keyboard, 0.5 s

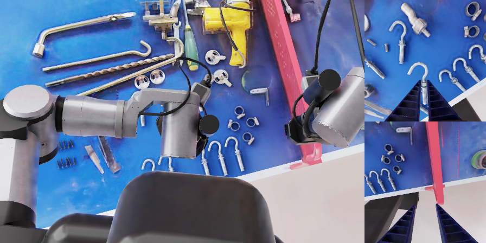R 273 988 114, 0 100 0, 100 0 9, 39. L 3 1095 137, 5 99 10, 89 0 -46, 13. Camera 1162, 0 99 15, 100 0 0

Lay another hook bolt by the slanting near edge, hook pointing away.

L> d7 f12 s50 q21 x13
